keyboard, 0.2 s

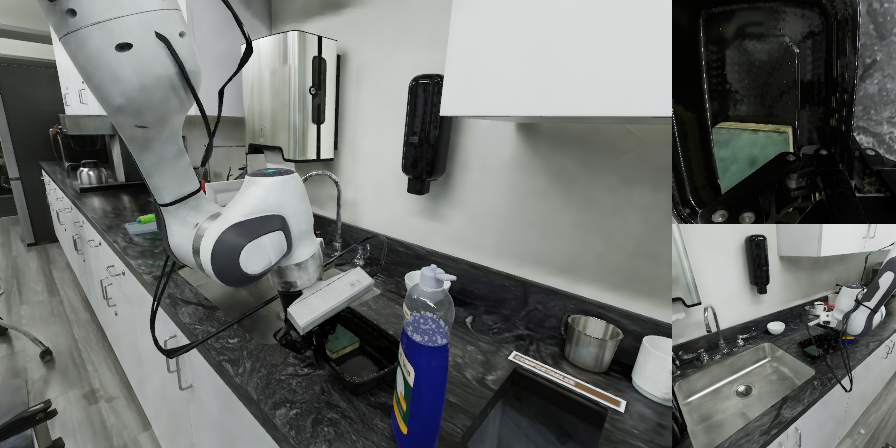R -20 399 520, 20 97 15, -78 25 -57, 13. Camera 437, 1 28 96, 100 -3 0

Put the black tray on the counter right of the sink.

> x13
